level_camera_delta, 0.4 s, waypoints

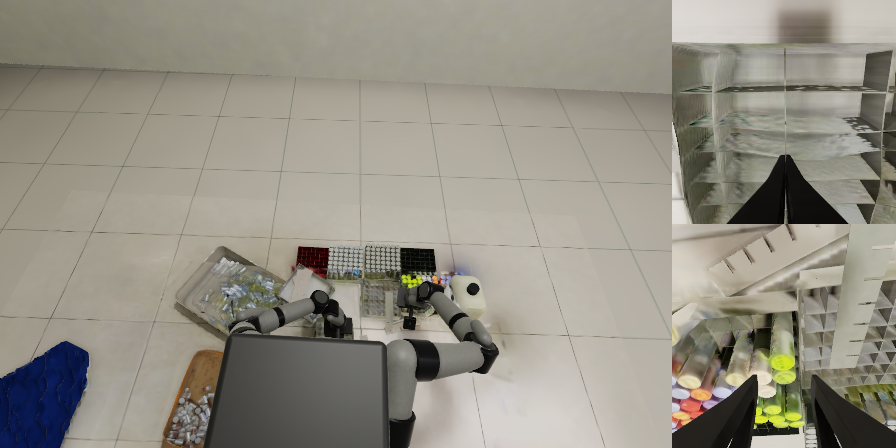R 297 1362 583, 3 97 25, -99 -1 15, 35. L 29 1432 467, -1 98 -20, -100 -1 2, 0. Camera 1471, 1 82 57, 100 -2 0

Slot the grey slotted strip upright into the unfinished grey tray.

R501499501500500500499 L500499500499500499514
